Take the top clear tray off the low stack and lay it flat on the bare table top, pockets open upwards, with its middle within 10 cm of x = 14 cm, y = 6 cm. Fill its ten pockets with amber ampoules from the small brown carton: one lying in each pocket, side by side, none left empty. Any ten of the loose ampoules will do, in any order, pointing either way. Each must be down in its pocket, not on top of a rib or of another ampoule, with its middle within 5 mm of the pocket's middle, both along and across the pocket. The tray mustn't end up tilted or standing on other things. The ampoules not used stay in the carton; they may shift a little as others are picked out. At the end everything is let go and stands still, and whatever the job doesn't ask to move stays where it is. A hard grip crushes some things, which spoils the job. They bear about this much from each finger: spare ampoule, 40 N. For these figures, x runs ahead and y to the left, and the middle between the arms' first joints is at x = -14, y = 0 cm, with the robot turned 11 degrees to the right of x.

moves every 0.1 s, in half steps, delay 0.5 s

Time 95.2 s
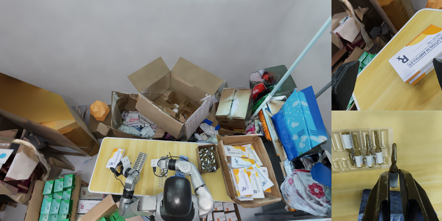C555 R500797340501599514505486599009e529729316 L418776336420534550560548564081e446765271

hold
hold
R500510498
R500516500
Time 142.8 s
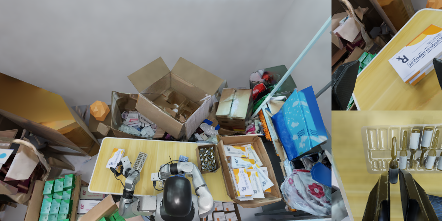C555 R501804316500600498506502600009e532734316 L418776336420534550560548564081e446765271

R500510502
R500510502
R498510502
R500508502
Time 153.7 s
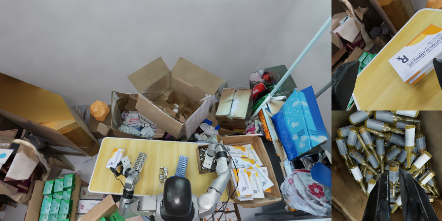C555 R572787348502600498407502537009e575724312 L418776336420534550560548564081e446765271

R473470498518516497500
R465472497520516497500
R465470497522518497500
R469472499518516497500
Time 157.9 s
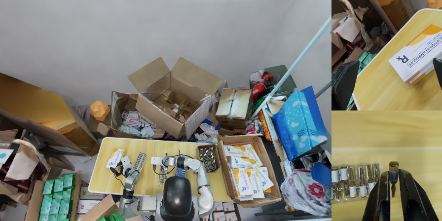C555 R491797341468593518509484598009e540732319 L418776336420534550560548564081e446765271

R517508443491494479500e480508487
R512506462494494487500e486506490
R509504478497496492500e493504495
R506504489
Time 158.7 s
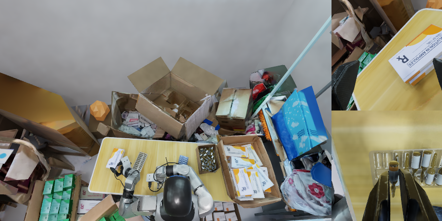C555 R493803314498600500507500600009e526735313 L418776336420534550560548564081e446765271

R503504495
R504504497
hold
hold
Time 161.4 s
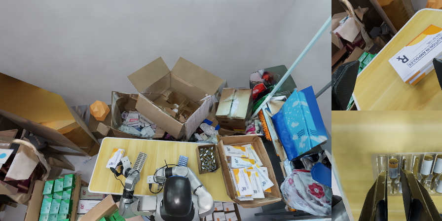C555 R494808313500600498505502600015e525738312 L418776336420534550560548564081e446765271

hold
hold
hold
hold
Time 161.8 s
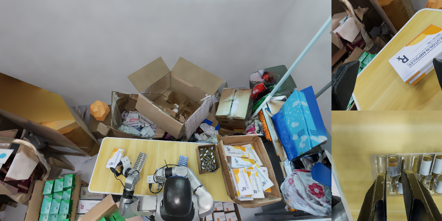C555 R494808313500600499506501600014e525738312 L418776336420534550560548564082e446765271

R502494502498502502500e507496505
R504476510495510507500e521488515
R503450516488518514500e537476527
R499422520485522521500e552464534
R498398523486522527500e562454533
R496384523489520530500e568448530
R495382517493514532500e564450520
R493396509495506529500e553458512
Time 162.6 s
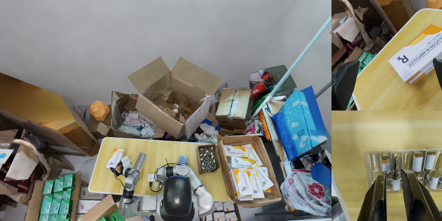C555 R495806316498600499509501600014e528736313 L418776336420534550560548564082e446765271

R494424503497502521500e535472507
R493458495498498512500e516486501
R495480493497498507500
R495490497
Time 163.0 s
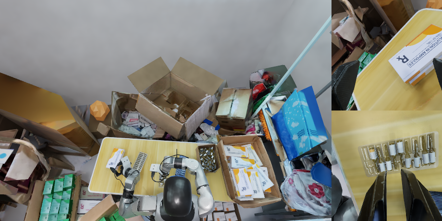C555 R496789323483599496523507597014e538729319 L418776336420534550560548564082e446765271

R496492499
R498492500
R498492500
R498494500
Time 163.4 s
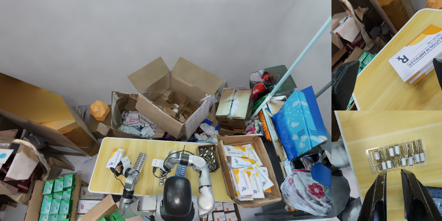C555 R496779324473596496524511597014e544724320 L418776336420534550560548564082e446765271

hold
hold
hold
R499498508502506502500e502500500
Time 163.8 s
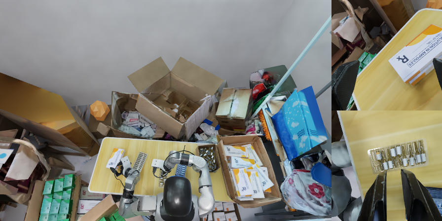C555 R496778324473596495524512597014e545724320 L418776336420534550560548564082e446765271

R501492532505518505500e510504500
R508482565510536511500e520510501
R524476601513554516500e535516501
R550474626515570516500e544520499
R585476642516586514500e550524496
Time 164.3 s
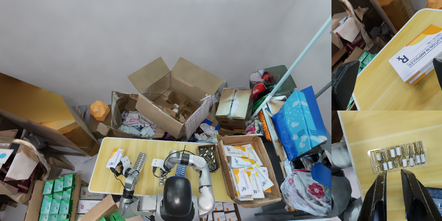C555 R496777324472596496524511596014e545724320 L418776336420534550560548564082e446765271

R628482646513598508500e555526491
R669492631509604503500e559526487
R700504600501606496500e558524483
R721518564494606489500e559522478
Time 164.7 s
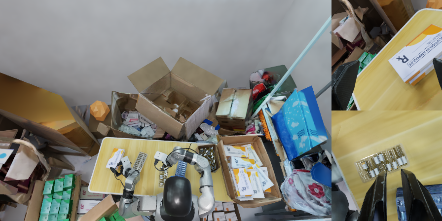C555 R498774336466594509545508589014e549726320 L418776336420534550560548564082e446765271

R724526523488600486500e557520475
R711530487482590487500e552516473
R682530461480578489500e545514475
R650528450478564489500e537510476
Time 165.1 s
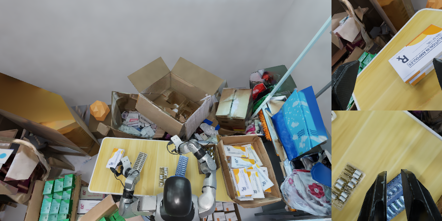C555 R522772361476591534588505548014e560730318 L418776336420534550560548564082e446765271

R610522450483548493500e525508482
R569514465487528494500e516504487
R533508481493512495500e507502495
R515504492497504494500
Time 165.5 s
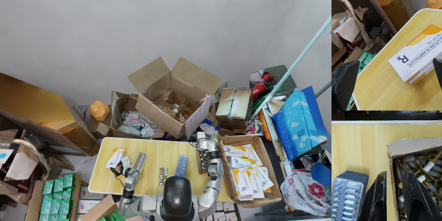C555 R562777365506595532599498488014e570734314 L418776336420534550560548564082e446765271

R508500499
R504500499
R504500499
R504500499
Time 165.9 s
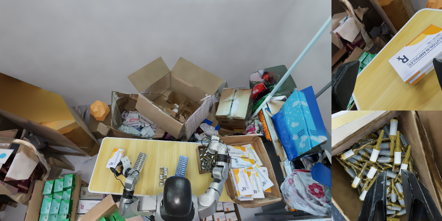C555 R579780357515597519592493462014e575735311 L418776336420534550560548564082e446765271

hold
hold
hold
hold
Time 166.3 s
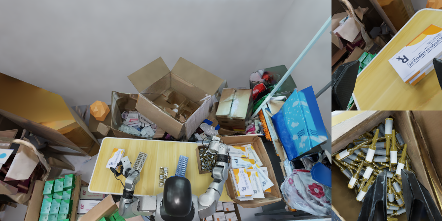C555 R580780357516597519592492461014e575735311 L418776336420534550560548564082e446765271

R502512502
R505524503
R511532502
R511534502
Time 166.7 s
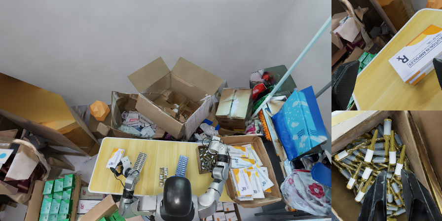C555 R580780357518597519592491461014e575735311 L418776336420534550560548564082e446765271

R509534505
R509536505
R509534505
R507520503
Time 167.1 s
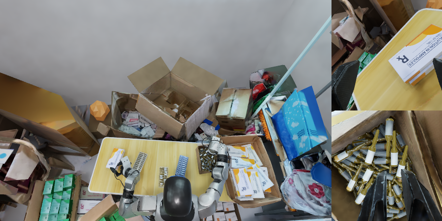C555 R580783357516597519592492461014e575735311 L418776336420534550560548564082e446765271

R503514504
R501514504
R502514502
R502508502
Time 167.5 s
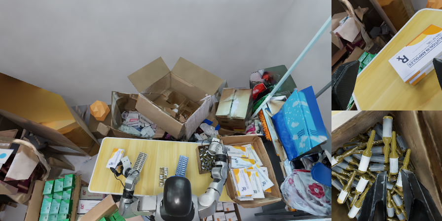C555 R582789358516597518592492461014e574735311 L418776336420534550560548564082e446765271

R500506498498498498495
R500506498498498498495
R501506496495500497493
R503506495497500496494
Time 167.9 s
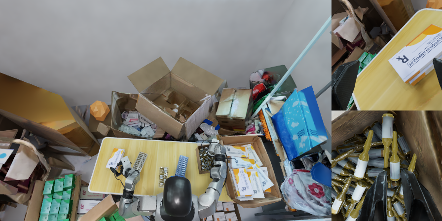C555 R582792358517597519591492460014e573736312 L418776336420534550560548564082e446765271

R503506493497500496495
R499506496498498498495
R501506496498500500495
R503492493498500500504
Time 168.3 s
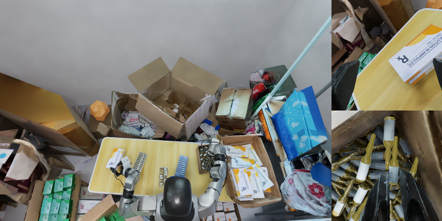C555 R582792359516597520592493461009e572736312 L418776336420534550560548564082e446765271

R501480496
R499476496
R495466505
R494458511
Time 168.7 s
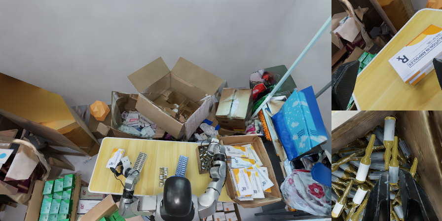C555 R582792359517596520592491461009e572736312 L418776336420534550560548564082e446765271

R494454511
R494452511504500501500
R494452511
R494464511
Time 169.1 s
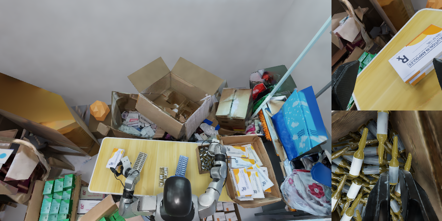C555 R583791357519597517591489461009e573735312 L418776336420534550560548564082e446765271

R494466511504500499500
R492464511504500497500
R488456516504500497500
R486458516504500497500
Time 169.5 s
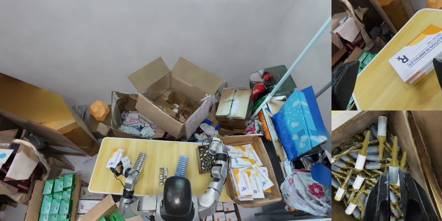C555 R583785357519597517591489461009e573733312 L418776336420534550560548564082e446765271

R488458514
R489472510
R491480509
R493488507
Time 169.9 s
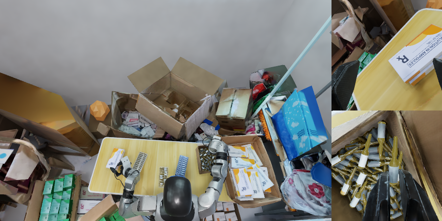C555 R582781358521596516591487460009e573731313 L418776336420534550560548564082e446765271

R493488509
R493488509
R495490509
R497492507
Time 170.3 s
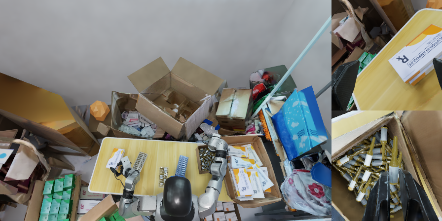C555 R581776359523596516590485460009e571728314 L418776336420534550560548564082e446765271

R497492505
R498494502
R498498502
hold
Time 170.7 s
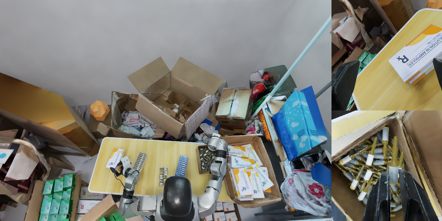C555 R581776359522596516590486460009e571728315 L418776336420534550560548564082e446765271

hold
R504500497
hold
hold
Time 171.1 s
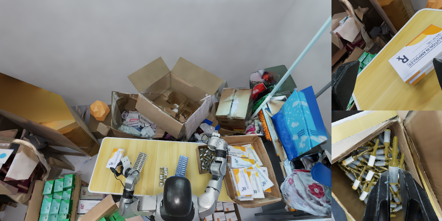C555 R580774360522596518591486460009e571727315 L418776336420534550560548564082e446765271

hold
hold
hold
hold
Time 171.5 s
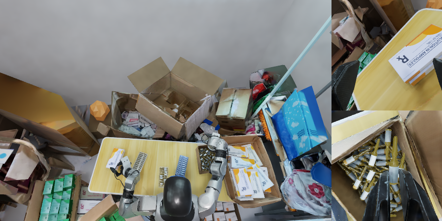C555 R580774360522596518591487460009e571727315 L418776336420534550560548564082e446765271

hold
R497500505502496498500e498500500
R486500512503490493500e494504503
R468500525507478491500e487506506
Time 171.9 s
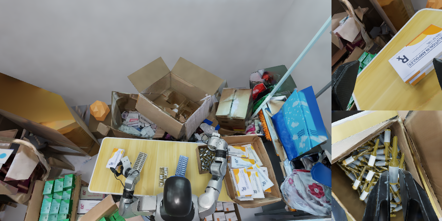C555 R580774360522596518591487460009e571728315 L418776336420534550560548564082e446765271

R445502537510466488500e479510509
R422504545514452484500e475514510
R396506545517440481500e471516511
R366514535518428483500e467518509
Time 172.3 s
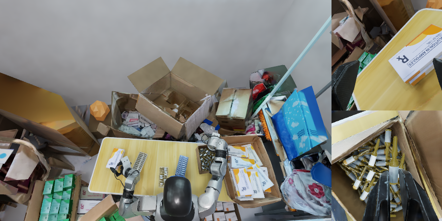C555 R580774361522596519591486461009e570728315 L418776336420534550560548564082e446765271

R336528516512418488500e463520510
R311542485507408493500e457522509
R306554452501402494500e457522507
R308562415495398497500e458522505
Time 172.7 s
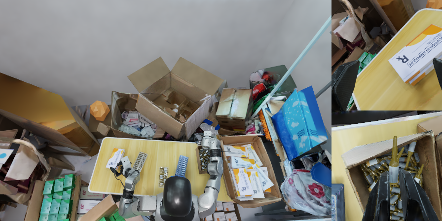C555 R569775367522593530597482482009e567730316 L418776336420534550560548564082e446765271

R325570378488398498500e458522503
R349570350482400499500e460520500
R380568329476406500500e463518498
R413562323471414498500e467518497
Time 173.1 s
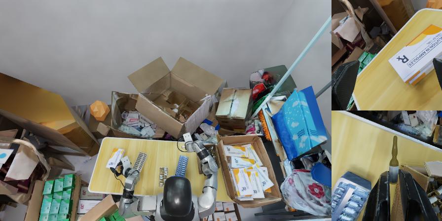C555 R540781367508590544592477531009e560734318 L418776336420534550560548564082e446765271

R443550333472424500500e471514496
R467538353476438500500e475512496
R486526387480454499500e483510497
R490514427486470500500e486506498
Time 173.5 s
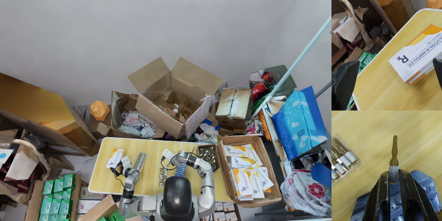C555 R510793345484593532556482581009e553737318 L418776336420534550560548564082e446765271

R493506469494486501500e492504499
R491500491
R488496502
R488496502
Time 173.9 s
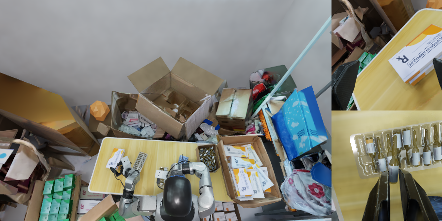C555 R501802316476597506515497599009e549740318 L418776336420534550560548564082e446765271

R488496502
R488496502
R490498504
R495498505
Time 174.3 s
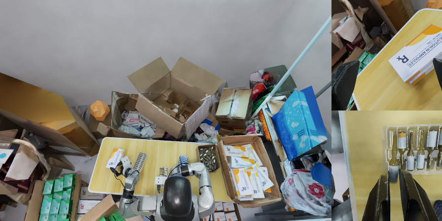C555 R501804309477597499505502600009e547740317 L418776336420534550560548564082e446765271

R498498502
hold
hold
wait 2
R500514500
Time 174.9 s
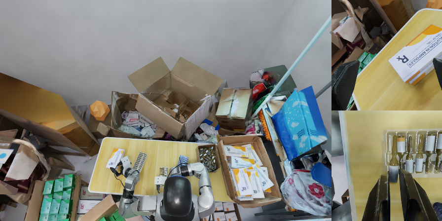C555 R500803310476597500505501600009e547741317 L418776336420534550560548564082e446765271

R498526500
R500524502
R502520500
R502518498
R502516500
R500510500
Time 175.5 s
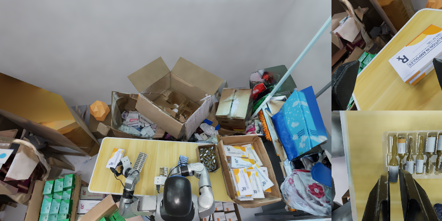C555 R500804310476597500505502600009e547741317 L418776336420534550560548564082e446765271

R502506498500500500514
R502504498500500500505
R499504496
hold
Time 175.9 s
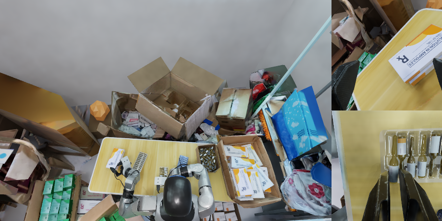C555 R500807310476597500506501600009e547743316 L418776336420534550560548564082e446765271

hold
hold
hold
R500488500
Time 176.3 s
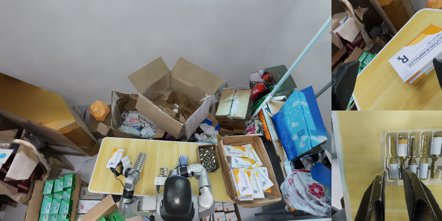C555 R500808310475597500506501600016e547743316 L418776336420534550560548564082e446765271

R500476500
R499470496
R501468506498500498540
R500468512498500498540
R499468516498500498540
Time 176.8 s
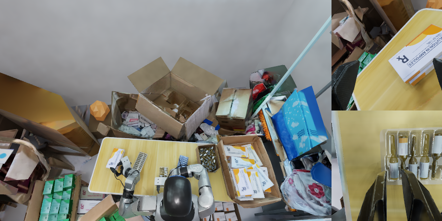C555 R500808310476597500506501600014e547743316 L418776336420534550560548564082e446765271

R499470518498500500535
R499470518498500500523
R500478514500500500509
R499482518
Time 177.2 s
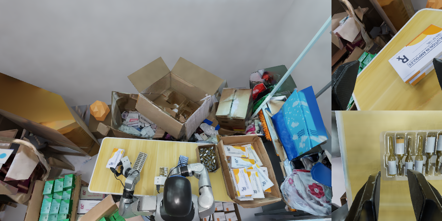C555 R500804311476597501505500600037e547741317 L418776336420534550560548564082e446765271

R500486524498502498500
R499486535
R500486536
R499486535502500498500
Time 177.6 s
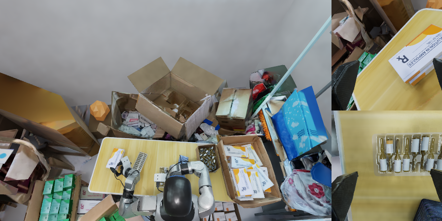C555 R500799314476597501505500600081e547737318 L418776336420534550560548564082e446765271

R499488531
R498492529
R498492523
R498490525
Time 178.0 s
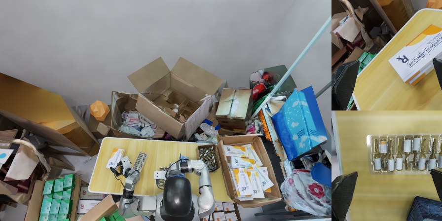C555 R500797317477597499505503600082e546734319 L418776336420534550560548564082e446765271

R498490523
R499492522
R499492520
R499492520
